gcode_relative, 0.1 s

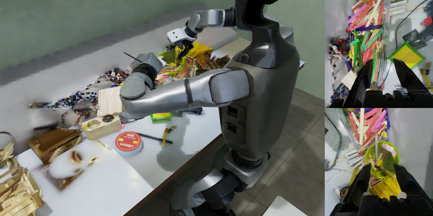R 383 -110 144, 46 22 -86, 88 -19 43, 49. L 317 95 103, 36 -35 -87, -93 -22 -29, 44. Camera -208 511 608, 55 -51 -67, -68 -73 0

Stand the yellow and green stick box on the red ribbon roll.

T1 G91 G1 X0.0 Y0.0 Z0.0 A0.0 B0.0 C0.0 S49.6
T2 G91 G1 X-3.4 Y-1.5 Z0.4 A-1.5 B-0.1 C0.9 S46.3
